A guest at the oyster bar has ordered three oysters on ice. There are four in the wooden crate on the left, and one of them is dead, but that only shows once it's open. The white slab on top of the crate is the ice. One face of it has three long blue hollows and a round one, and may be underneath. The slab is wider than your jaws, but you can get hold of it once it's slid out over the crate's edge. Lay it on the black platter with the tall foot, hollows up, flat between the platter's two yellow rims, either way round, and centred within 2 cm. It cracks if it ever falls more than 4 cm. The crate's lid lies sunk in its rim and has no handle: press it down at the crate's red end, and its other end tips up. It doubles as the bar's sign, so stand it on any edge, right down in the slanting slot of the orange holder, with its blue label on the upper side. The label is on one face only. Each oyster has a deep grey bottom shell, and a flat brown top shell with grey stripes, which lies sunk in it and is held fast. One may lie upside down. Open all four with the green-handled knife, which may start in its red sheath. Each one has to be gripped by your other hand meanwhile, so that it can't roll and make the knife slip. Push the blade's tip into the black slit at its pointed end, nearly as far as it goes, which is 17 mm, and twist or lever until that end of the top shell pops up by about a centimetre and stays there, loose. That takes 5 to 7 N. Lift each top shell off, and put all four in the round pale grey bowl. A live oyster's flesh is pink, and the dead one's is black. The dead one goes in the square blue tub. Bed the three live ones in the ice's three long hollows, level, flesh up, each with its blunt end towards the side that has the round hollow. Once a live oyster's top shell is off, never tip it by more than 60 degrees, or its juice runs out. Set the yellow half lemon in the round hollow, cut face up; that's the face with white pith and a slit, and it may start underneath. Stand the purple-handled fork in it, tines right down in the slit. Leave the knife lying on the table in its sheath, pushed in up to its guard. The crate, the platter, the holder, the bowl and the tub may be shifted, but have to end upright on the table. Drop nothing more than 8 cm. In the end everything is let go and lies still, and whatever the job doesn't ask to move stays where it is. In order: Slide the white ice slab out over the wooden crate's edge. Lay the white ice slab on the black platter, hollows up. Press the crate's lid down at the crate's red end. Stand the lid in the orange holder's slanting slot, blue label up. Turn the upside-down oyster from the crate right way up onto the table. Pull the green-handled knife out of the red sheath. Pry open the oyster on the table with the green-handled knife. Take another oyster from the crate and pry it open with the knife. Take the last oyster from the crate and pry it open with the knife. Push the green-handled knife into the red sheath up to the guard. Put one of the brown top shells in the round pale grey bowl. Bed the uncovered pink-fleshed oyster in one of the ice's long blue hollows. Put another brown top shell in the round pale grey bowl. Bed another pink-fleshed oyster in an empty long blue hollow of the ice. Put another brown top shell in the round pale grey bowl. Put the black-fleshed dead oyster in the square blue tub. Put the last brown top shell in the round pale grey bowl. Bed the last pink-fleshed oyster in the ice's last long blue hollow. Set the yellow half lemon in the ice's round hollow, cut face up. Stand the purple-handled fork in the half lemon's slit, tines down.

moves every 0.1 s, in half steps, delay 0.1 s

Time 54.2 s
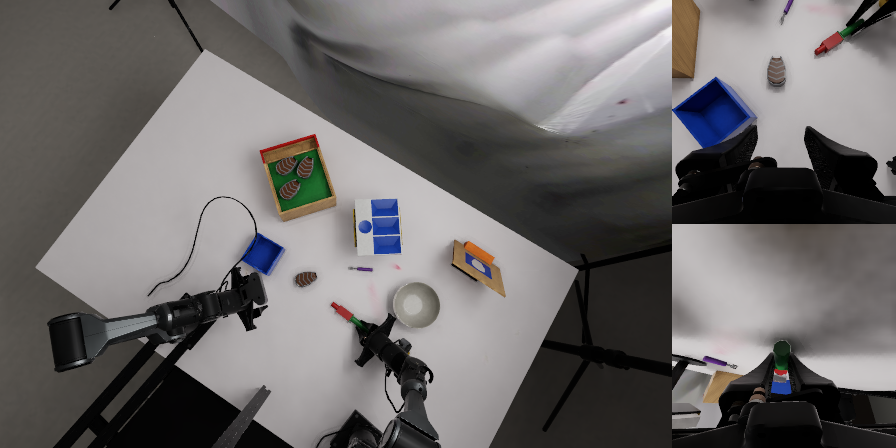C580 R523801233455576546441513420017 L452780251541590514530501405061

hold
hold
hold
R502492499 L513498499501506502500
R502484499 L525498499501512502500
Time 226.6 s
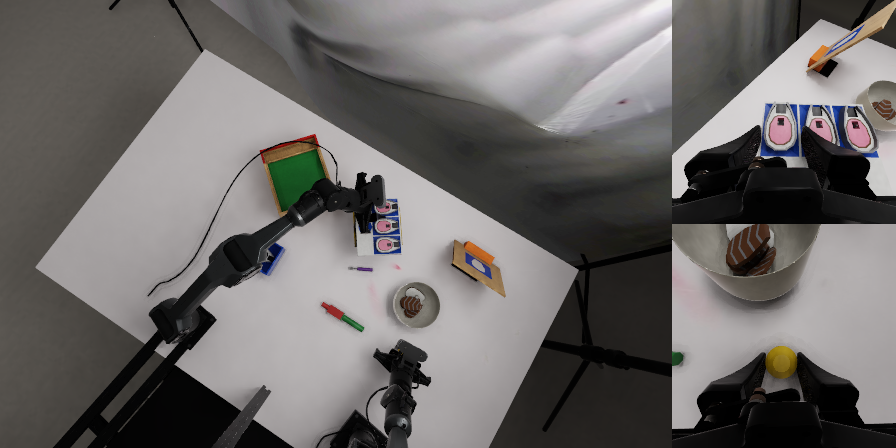C580 R552801214518591538589501454039 L535771312568573504505501400052

L504494502
L502494503
R500498500 L502488503
R500494500 L503484501
R499484498501500502500 L503478501
R497474499 L499476498
R498462504 L492470495496500500500
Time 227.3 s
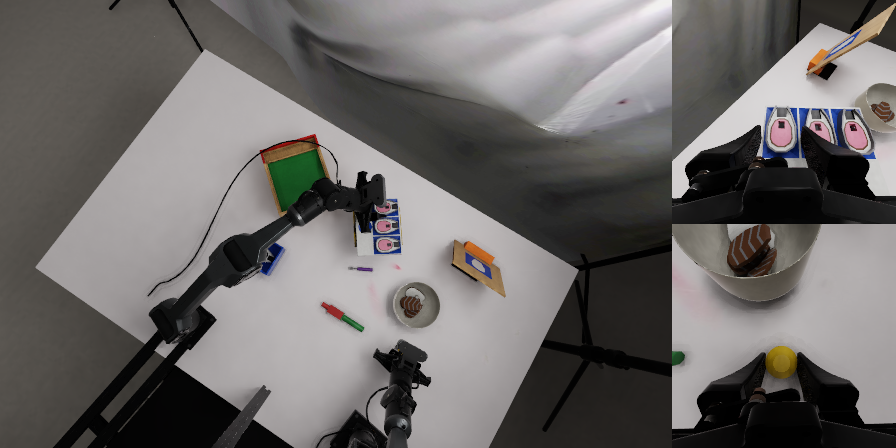C580 R552800214518591538589502455039 L536768313569572505505502400051

R500452507502502499500 L486466492492498502500
R500434528511502495500 L471454475476488503500
R502418541518504491500 L457442460460480503500
R493400570534502494500 L440438436432468504500
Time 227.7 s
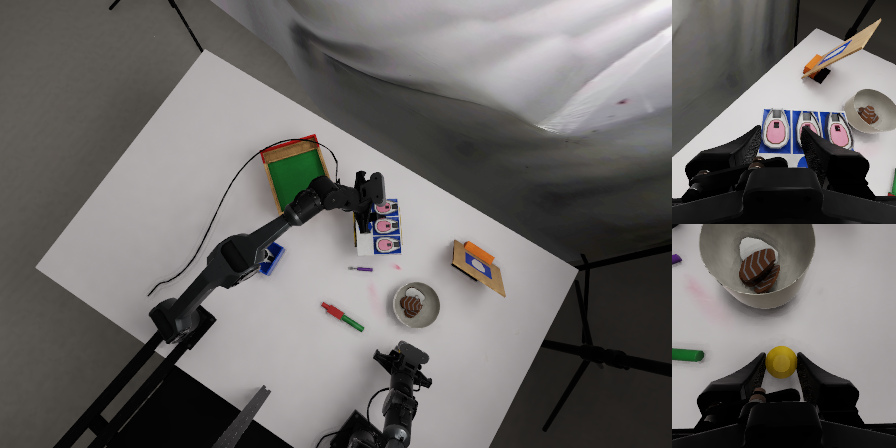C580 R551793215517590541589504454039 L533762310569573502508495400051

R485388591546502495500 L428440415412460504500
R469380610559500501500 L417444398395452505506
R456374620571498509500 L415442390389450506506
R440366621576492517500 L417440389386448506506
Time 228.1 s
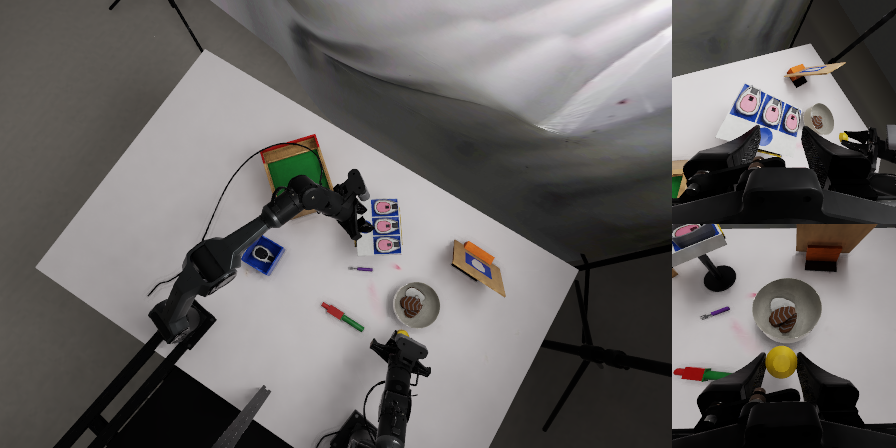C580 R547779229518578560589512457039 L522750297569571485530453417055

R431360614578486525500 L417438389386448506500
R415354598576478529500 L417438389386450506500
R402350585574472533500 L416436387385450504500
R394346564568468536500 L418434391385450504500
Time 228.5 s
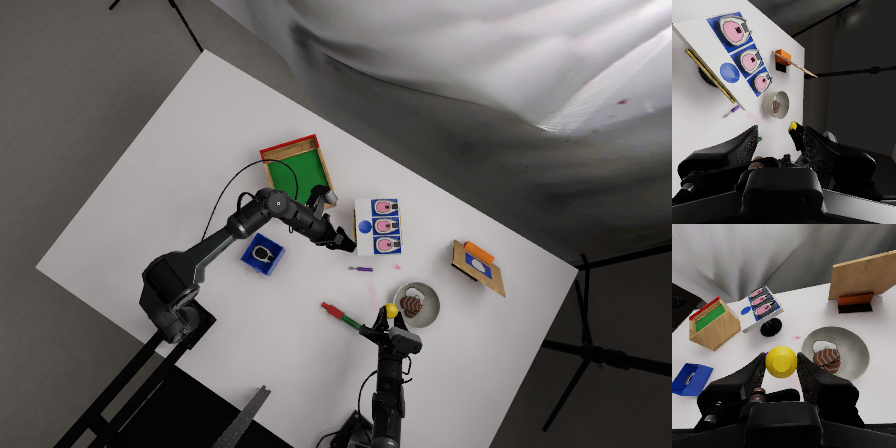C580 R534757247502546589587542476039 L506736277576555466551417480059

R391342547567466537500 L420434392386450506500
R386354527561462538500 L431440406400458505500
R383366512559460539500 L441448421413462503500
R400392500550462535500 L460466449440474501500
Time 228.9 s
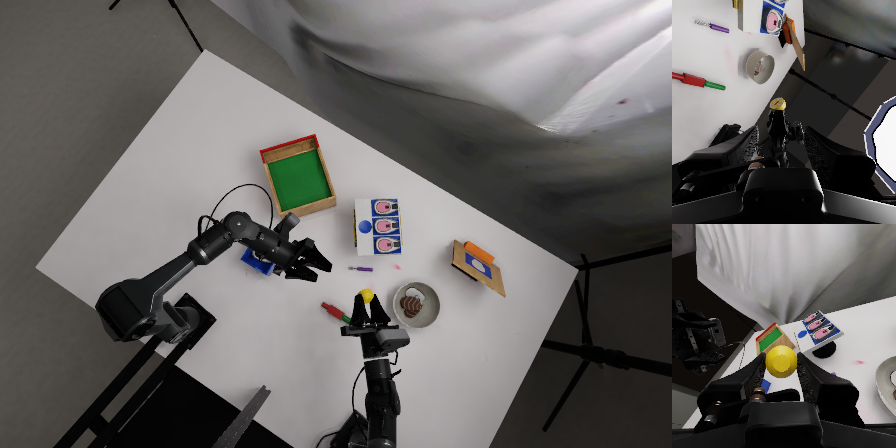C580 R519739253481518597578562504039 L495726262584538462551421534059

R413420492540466532500 L475480471459480502500
R443456490526476524500 L494494487478490502500
R462478491517484516500 L505502492487494501500
R482486494511494510500 L518508491494498501500
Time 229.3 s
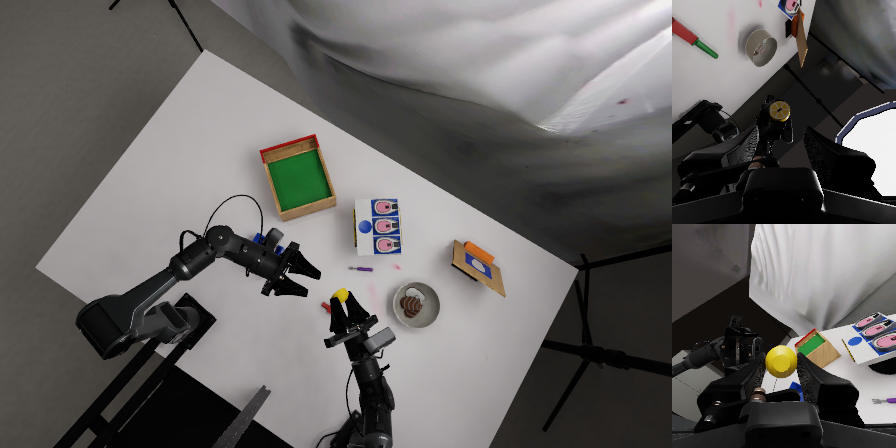C580 R504728252462493592564570531039 L491722258588530464546431556059

R495490499508498505500 L528512485
R500490500 L532516483
R503490501 L534518486
R503492501 L528516492
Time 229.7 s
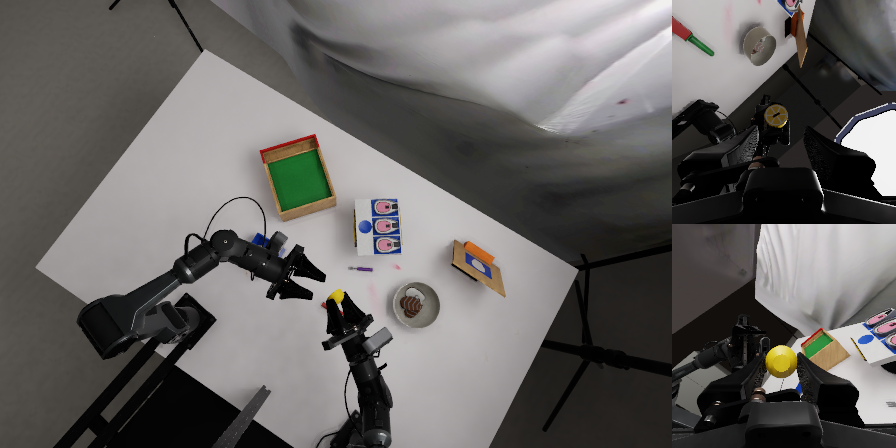C580 R503727251461490592561572533039 L495723256589530465546431557059

R503492501 L520512495
R503492501 L513506499
R503494501 L509504499
R501496502 L509506499
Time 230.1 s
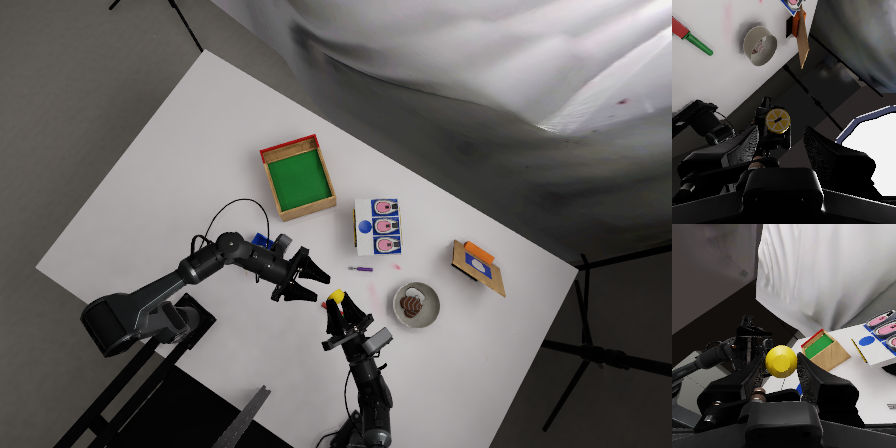C580 R503727251461490592562571534039 L496724255589530465546432557059

L509506499
L509506499
L506504499
hold
hold
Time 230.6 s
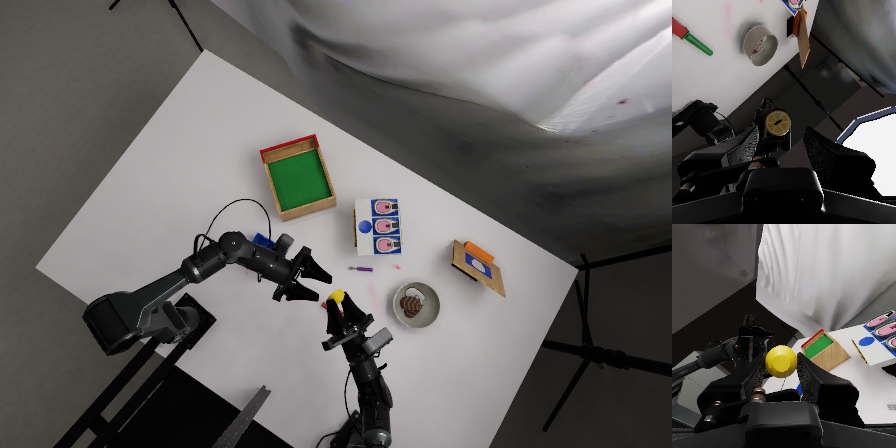C580 R503727251461490592562571534039 L497725255588531465546432557059

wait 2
L502502499
L503504498
L505508497
L510510497
L516512495
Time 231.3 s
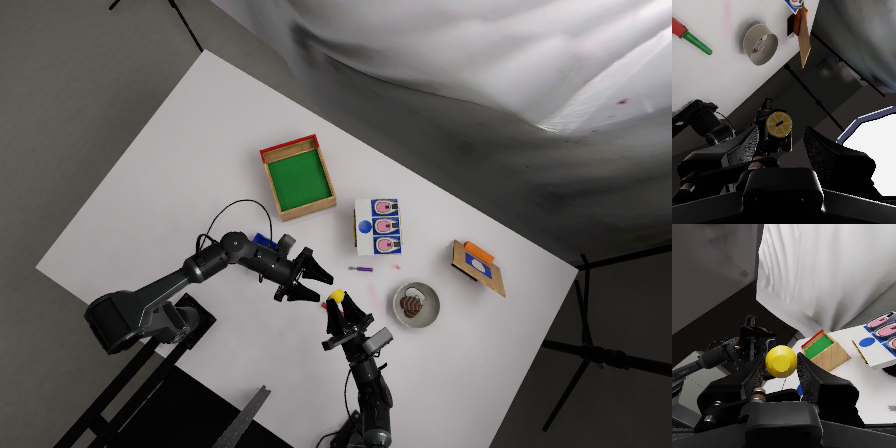C580 R503727252461489592562571534039 L498725255588530464547432557059

L522514494
L525512494
L525510494
L519506496
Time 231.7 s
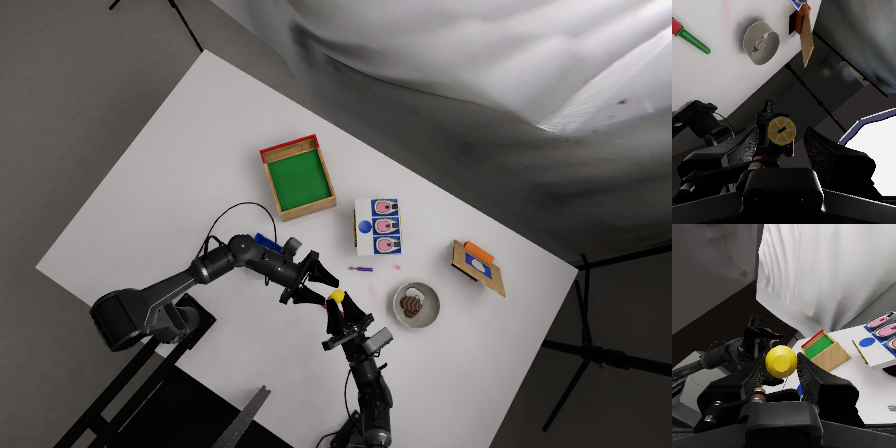C580 R503727252461489592562571534039 L501727253588530463547433557059

L512504500
L505502501
hold
hold
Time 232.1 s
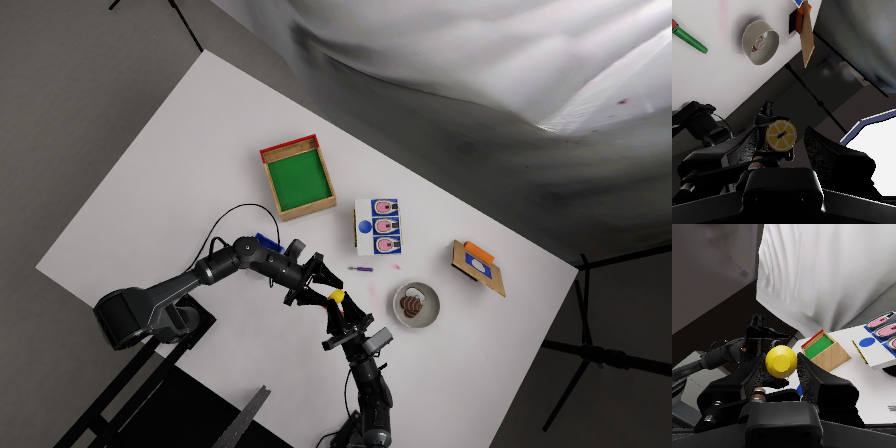C580 R503727252461489592562571534039 L503728252588530463547432557059

hold
hold
hold
L501500502500500500495
L500500500500500500495
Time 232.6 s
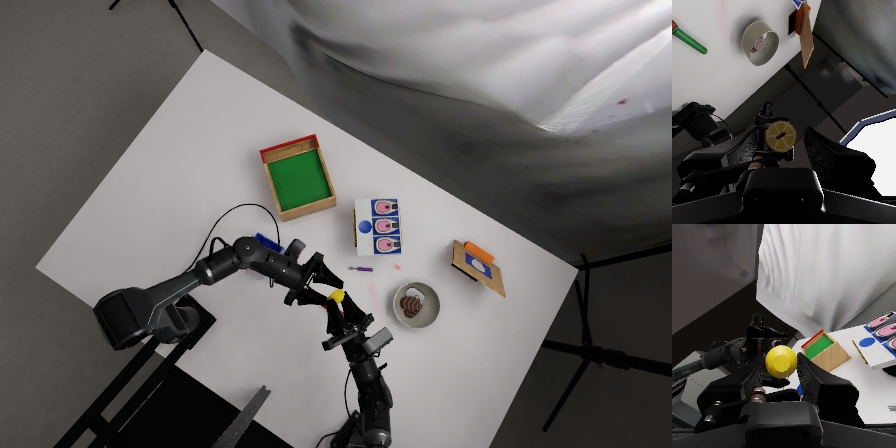C580 R503727252461489592562571534039 L503728253588530464547432557057

L500500500500500500492
L500500500500500500492
L500500500500500500492
L500500500500500500492
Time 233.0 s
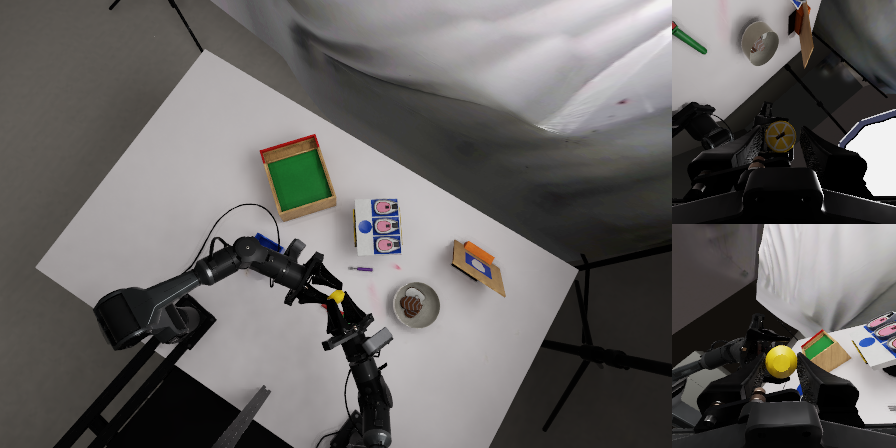C580 R503727252461489592562571534039 L504728253588530464547432557046

L500500500500500500492
L500500500500500500492
L500500500500500500492
L500500500500500500492
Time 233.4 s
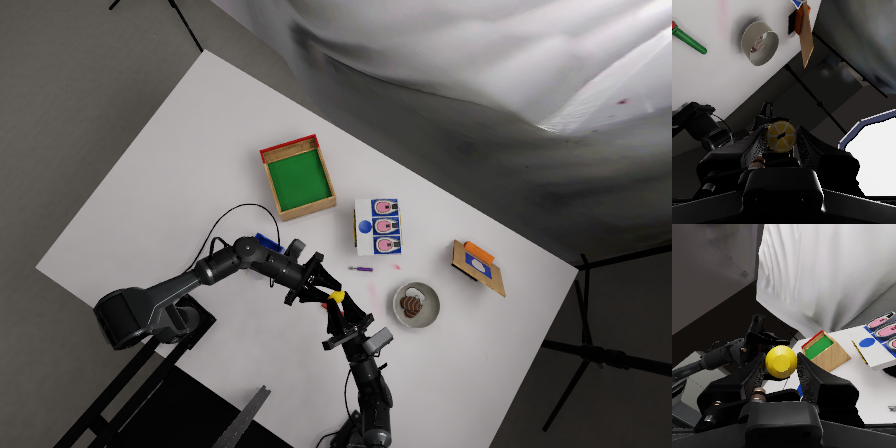C580 R504726252462489592562571534039 L504728253588530464547432557039

L500500500500500500495
L500500500500500500506
hold
hold
